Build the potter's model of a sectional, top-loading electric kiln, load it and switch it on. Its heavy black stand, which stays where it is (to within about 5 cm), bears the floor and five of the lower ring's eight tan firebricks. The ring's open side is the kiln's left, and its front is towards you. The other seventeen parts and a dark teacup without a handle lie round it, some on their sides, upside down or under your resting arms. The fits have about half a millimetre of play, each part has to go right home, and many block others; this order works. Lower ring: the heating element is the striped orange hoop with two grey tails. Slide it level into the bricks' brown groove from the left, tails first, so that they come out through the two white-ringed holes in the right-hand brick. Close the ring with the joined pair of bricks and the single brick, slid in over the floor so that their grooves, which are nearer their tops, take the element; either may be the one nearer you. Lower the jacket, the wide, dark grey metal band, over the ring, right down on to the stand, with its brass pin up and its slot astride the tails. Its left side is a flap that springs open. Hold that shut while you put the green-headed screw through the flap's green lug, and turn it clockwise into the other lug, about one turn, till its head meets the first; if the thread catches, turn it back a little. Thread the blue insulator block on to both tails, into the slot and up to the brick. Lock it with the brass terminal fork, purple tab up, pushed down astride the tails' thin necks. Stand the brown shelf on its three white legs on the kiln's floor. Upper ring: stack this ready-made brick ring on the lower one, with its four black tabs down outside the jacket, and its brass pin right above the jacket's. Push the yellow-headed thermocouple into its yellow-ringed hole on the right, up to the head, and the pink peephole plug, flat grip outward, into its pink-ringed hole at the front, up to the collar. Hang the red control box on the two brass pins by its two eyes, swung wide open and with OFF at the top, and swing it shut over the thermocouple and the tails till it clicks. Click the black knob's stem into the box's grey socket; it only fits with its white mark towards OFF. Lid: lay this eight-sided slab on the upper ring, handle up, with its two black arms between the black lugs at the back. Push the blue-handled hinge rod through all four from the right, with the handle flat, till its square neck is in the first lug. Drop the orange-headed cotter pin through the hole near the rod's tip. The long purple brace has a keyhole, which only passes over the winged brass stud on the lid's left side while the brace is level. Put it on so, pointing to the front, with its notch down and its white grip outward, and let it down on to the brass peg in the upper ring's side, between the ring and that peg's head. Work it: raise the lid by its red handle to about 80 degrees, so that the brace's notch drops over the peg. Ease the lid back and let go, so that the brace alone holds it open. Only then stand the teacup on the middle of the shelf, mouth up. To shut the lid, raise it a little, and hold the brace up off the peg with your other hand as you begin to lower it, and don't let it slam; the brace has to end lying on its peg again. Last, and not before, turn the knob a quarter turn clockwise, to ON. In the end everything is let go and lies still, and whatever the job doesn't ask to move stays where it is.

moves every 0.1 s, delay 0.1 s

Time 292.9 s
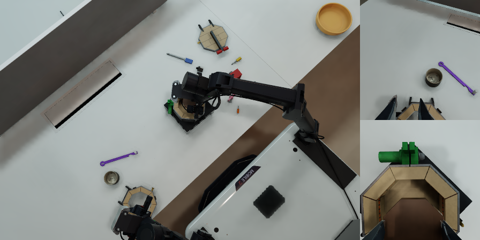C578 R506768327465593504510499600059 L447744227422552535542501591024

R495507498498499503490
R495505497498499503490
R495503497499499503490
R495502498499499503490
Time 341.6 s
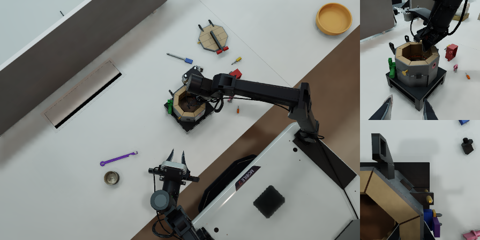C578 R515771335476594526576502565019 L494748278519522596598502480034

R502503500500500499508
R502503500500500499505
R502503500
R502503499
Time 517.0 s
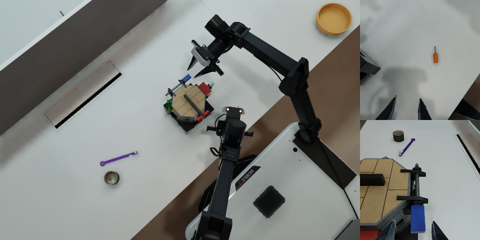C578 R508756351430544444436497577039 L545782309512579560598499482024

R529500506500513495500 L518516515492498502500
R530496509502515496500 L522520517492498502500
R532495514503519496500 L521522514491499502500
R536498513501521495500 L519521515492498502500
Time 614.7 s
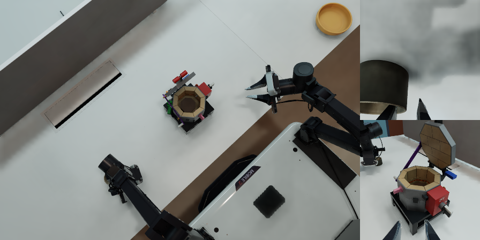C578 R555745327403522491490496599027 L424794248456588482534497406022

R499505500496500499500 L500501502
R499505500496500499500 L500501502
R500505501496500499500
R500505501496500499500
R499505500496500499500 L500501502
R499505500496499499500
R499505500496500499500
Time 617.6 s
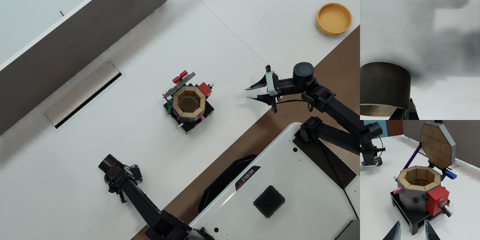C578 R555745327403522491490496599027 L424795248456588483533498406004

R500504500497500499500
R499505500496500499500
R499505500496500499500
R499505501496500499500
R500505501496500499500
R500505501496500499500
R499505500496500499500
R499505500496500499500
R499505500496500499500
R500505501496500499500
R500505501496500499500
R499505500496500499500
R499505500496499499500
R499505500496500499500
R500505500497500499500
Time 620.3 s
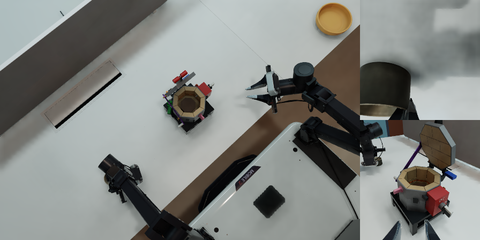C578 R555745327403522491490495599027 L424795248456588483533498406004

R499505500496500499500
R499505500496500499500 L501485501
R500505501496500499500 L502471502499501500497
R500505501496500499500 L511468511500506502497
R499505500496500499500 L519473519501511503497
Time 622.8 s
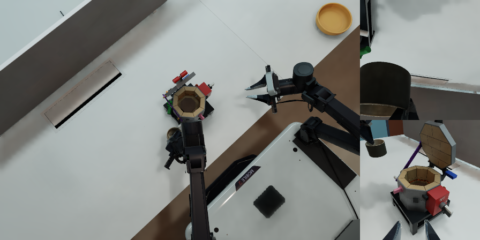C578 R555745327403522491490496599027 L487748289455584529444499417004

R500504500497500499500 L513495526503508503497
R500505501496500499500 L509497527503507503497
R499505501496500499500 L510499534503508503497
R499505500496500499500 L513502541504509502497
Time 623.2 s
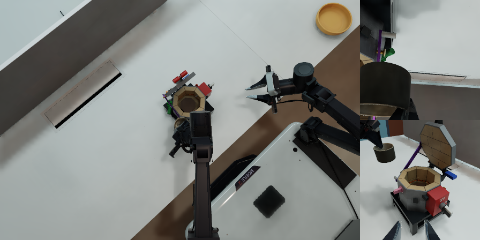C578 R555745327403522491490496599027 L493748299457583534435498424004

R499505500496500499500 L509500529504507502497
R500505501496500499500 L507500529504506502497
R500505501496500499500 L507502533504507502497
R499505500496500499500 L509505536504507502497
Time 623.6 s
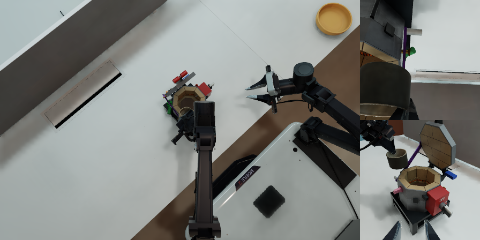C578 R555745327403522491490496599027 L497751309459582539429498430004

R499505500496499499500 L507505530503506501497
R499505500496500499500 L504503526503505501497
R500505500497500499500 L503502522503504500497
R500504500497500499500 L502501518503503500497
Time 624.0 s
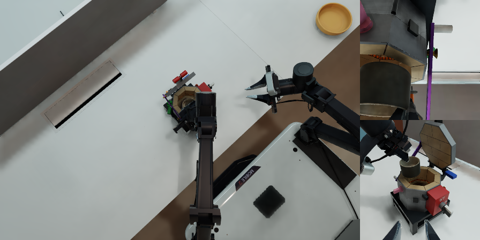C578 R555745327403522491490496599027 L499755319462582542424497436004

R499505501496500499500 L500501514502502500497
R499505501496500499500 L498501511502501499497
R499505501496500499500 L497502509501500499497
R500505500496500499500 L497502508501500499497
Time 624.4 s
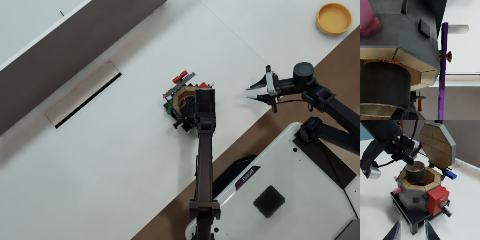C578 R555745327403522491490496599027 L500758322464583542422498437004

R500505500496500499500 L498502508500500499497
R499505500496500499500 L498502508
R499505500496500499500 L498501506
R500505501496500499500 L499498505
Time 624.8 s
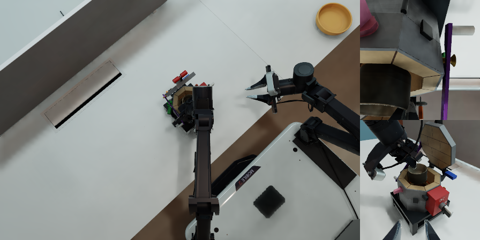C578 R555745327403522491490496599027 L499760323465585540422498437004

R500505501496500499500 L500496505
R499505500496500499500 L500497505
R499505500496499499500 L500497505
R499505501496500499500 L500497505
R499505500496500499500 L500496505
R500504500497500499500 L500497505
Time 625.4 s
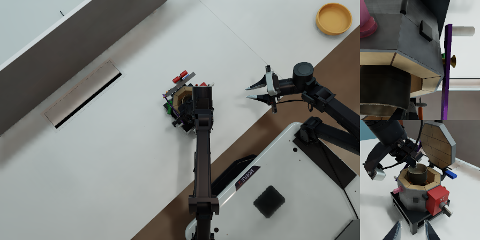C578 R555745327403522491490496599027 L499760323465585540422498437004

R500504500497500499500 L499497504
R500505500496500499500 L499496504
R499505501496500499500 L499497503
R499505501496500499500 L500497503
R499505500496500499500 L500497503
R500505500496500499500 L499496503
R500505501496500499500 L499497503
R499505501496500499500 L500497503
R499505500496499499500 L500496503
R499505500496500499500 L500496503
R500504499497499499500 L499496503
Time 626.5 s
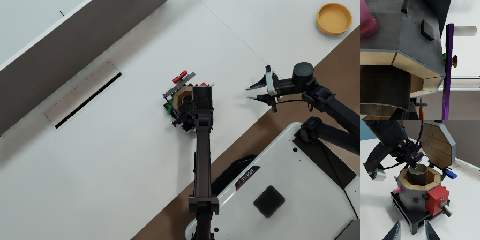C578 R555745327403522491490496599027 L499760324465585540422498437004

R500504500497500499500 L499497503
R499505500496500499500 L500496503
R499504500496500499500 L500496503
R500505501496500499500 L499496503
R500505501497500499500 L499496503
R499504500497500499500 L499496503
R499505500496500499500 L500496503
R499505501496500499500 L499503505500500498497
R499505501496500499500 L498510506498499496497
R500505501496500499500 L498516505497498496497
R500504500497500499500 L498516502497498496497
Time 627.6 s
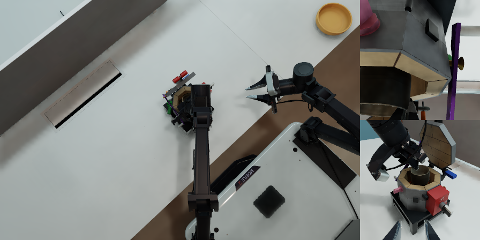C578 R555745327403522491490496599027 L499763325468586539422499437004

R499504500497499499500 L499509502498499497497
R499505500496500499500 L500506502
R499505500496500499500 L500506502
R500504500496500499500 L501507502
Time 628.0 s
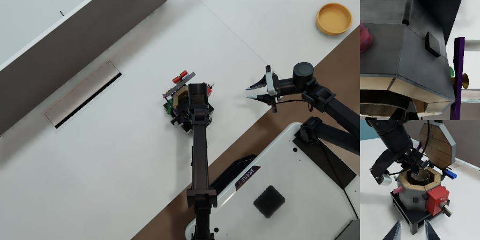C578 R555745327403522491490496599027 L498767325470589535423499436004

R500505501496500499500 L500507503
R499505500496500499500 L500507503
R499505500496499499500 L500506503
R500505500496500499500 L500502502
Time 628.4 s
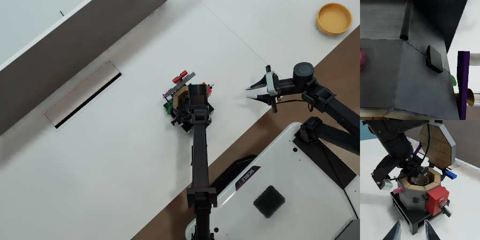C578 R555745327403522491490496599027 L498770325470589535423499436004

R500504500497500499500
R499504500497499499500
R499505500496500499500
R500505500496500499500
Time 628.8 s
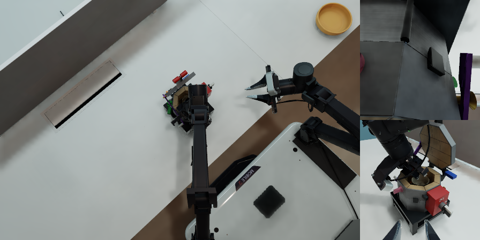C578 R555745327403522491490496599027 L498771326470589535423499436004

R500505500496500499500
R499505500496500499500
R499505500496499499500
R500505501496500499500
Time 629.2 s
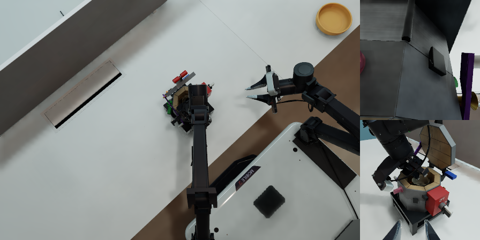C578 R555745327403522491490496599027 L498771326470588536423499436004

R500505500496500499500
R499505500496499499500
R499505500496499499500
R500505499496499499500
R500504499497499499500
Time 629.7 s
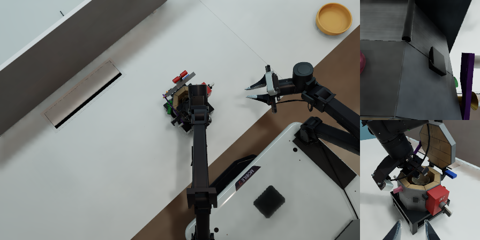C578 R555746327403522491490496599027 L498771326470588536423500436004

R500504499496499499500
R499504499496500499500
R499504499496500499500
R500504500496500499500
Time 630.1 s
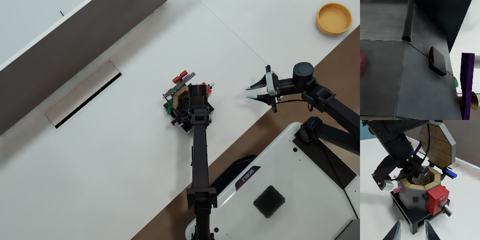C578 R555745327403522491490496599027 L498771326470588536423500436004

R500504501496500499500
R499504501496500499500
R499504500496500499500
R499504500496500499500
R500504501496500499500
R500504501496500499500
R499504500496499499500
R499504500496499499500 L500500500500500500514
R500504499496499499500 L500500500500500500507
R487498502502496500500
R473491506507492500500
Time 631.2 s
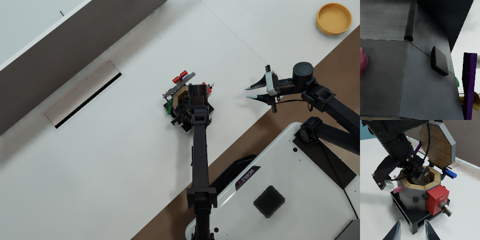C578 R554745327403523490489496599027 L499771326470588536423500436012

R476492507507494500500
R476492508509494500500 L499490499
R471491508510492500500 L499481499
R477494507508494500500 L500483500
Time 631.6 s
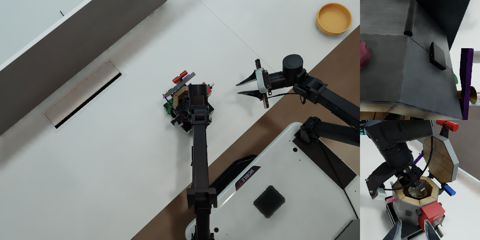C578 R545740330404524484480483596027 L498768326470588537423500436011

R477495506508493499500 L502486496498499498500
R471492508510492499500 L503484494498498496500
R477496506507494499500 L503486494499498496500
R477497506507494499500 L505490490499495492500
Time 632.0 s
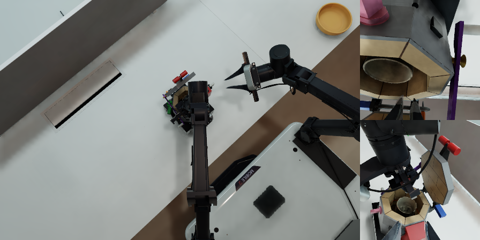C578 R535735333406525479472468590027 L499760325472589537424503435011

R472494508509492498500 L508492485499493487500
R477497506507493498500 L507494487500494488500
R478498506507493498500 L505491486500493487500
R472495507509492498500 L505487484501491485500
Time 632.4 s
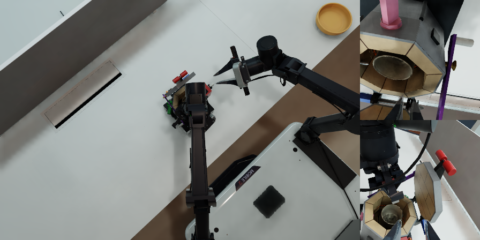C578 R525731335408528475464456582027 L501757321480592534430512429011

R478497505507494498500 L504490487500493488500
R478499505507493498500 L503489487501493487500
R472495508509492498500 L502489485500492485500
R478499506507493498500 L502491487500494488500
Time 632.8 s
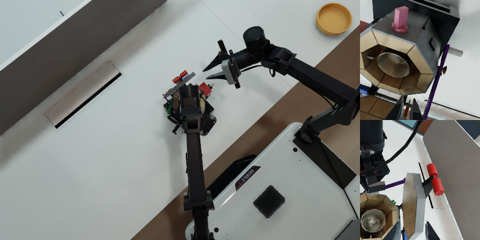C578 R516726338410532471457444571027 L501753316492594534441522423011

R479500505507493498500 L499490486500493487500
R473496507508492498500 L499489484500491484500
R481501504505495498500 L497488481500489480504
R495509501500498496500 L496489481500489480500
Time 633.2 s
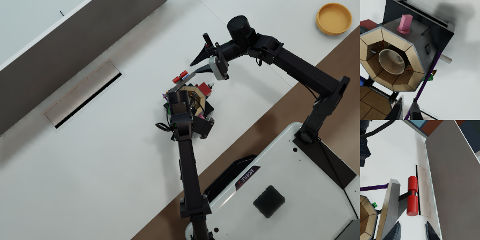C578 R506721341413536467452435558027 L499749311505594534455532417011

R499509501497500497500 L496491483499489480500
R499508501496500498500 L496492484499489480500
R499508501496500498500 L495493484499490480500
R498507501496500498500 L495493485500490480500
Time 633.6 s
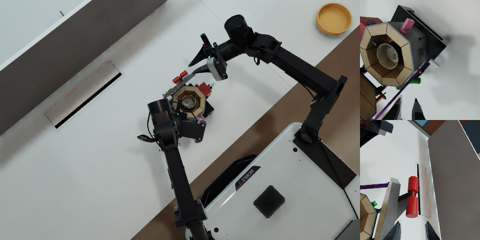C578 R506722341413537467450434557027 L495746304521591535477539411014

R498507501496500498500 L495496487500490479500
R499507501496500498500 L495497489500490479500
R499507501496500498500 L495499490500490479505
R499507501496500498500 L495500491500490479505
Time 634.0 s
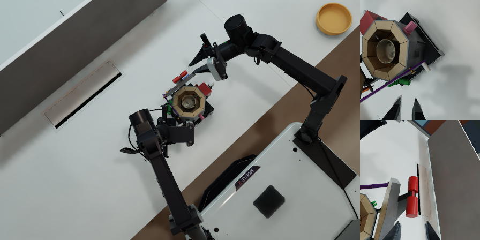C578 R506722341413537467450434557027 L491745299537585538500541409015

R499508501496500498500 L495503494500490479500
R499508501496500498500 L495505496501490479500
R499507501496500498500 L497507498501490479500
R499507501496500498500 L497508500501491479500
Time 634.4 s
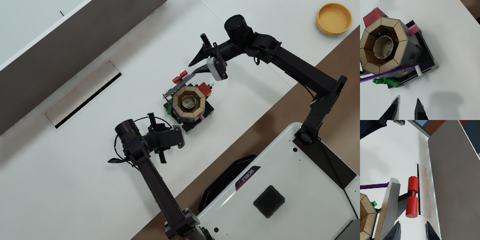C578 R506722341413537467450434557027 L488748295550575543523536410018

R499508500496500498500 L499512503501491479500
R498508500496500498500 L500516504501491479500
R498507501496500498500 L502520507501491479500
R499507501496500498500 L502521509502491478500
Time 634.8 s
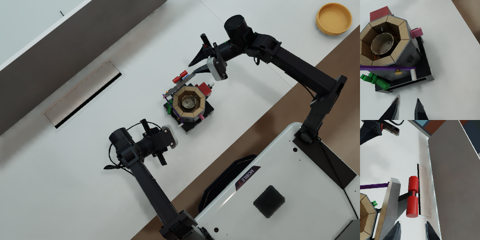C578 R506722341413537467450435557027 L487755295561562548542526413018

R499507501496500498500 L504523511502492479505
R499507501496500498500 L505523512502493482505
R499507501496500498500 L505520511502494485500
R499507501496500498500 L503509508502497490500
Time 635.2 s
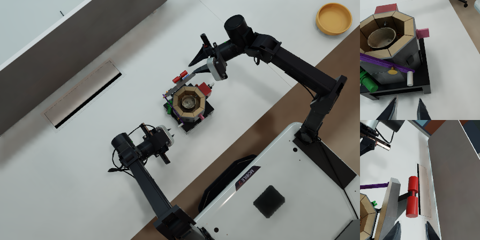C578 R505722341413537467450435557027 L488766297568549555556515418023

R499506500497500498500 L504506507502498492500
R500503499 L506507506502498492500
R500502499 L505508506502498492500
L505505506502499493500
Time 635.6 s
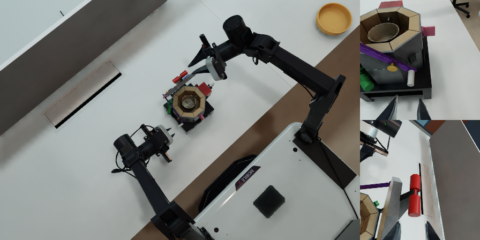C578 R505723341414538466449437558027 L489770299569543558560511421023

L505504505502500493500
L504505504501500494500
L504505504501499494500
L505505504501499494500
